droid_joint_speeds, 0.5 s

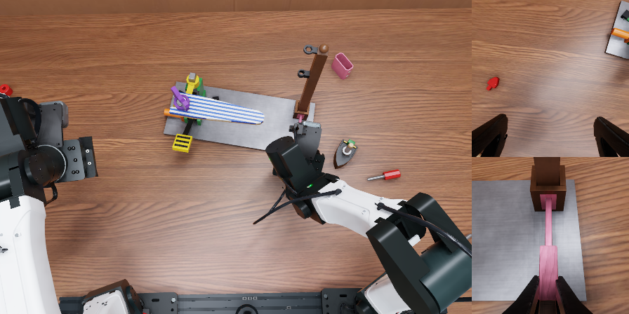R joints 34 96 37 6 30 35, 347 -121 37, 71 -12 -69, -19 -98 -2, 13. L joints 18 69 72 -65 5 11, 270 322 233, 45 5 -89, 10 -99 0, 69. Camera 27 32 912, 33 -1 -95, -2 -100 0

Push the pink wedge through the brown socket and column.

[-0.06, 0.07, 0.07, 0.03, -0.04, -0.06, 1.00, 0.00, 0.00, 0.00, 0.00, 0.00, 0.00, 0.25]
